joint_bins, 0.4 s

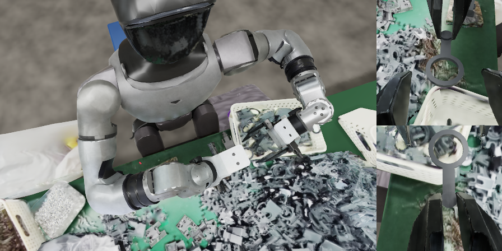R joints -68 -26 49 -23 59 69 17, 191 90 125, -7 68 -73, 100 9 -2, 11. L joints 11 63 20 -24 -34 18 -76, 183 149 134, 14 -82 -55, -98 -17 1, 56. Camera 211 -34 668, -26 9 -96, 32 95 0

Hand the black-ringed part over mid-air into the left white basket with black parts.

128 128 128 128 128 128 128 0 126 129 119 127 127 127 137 172
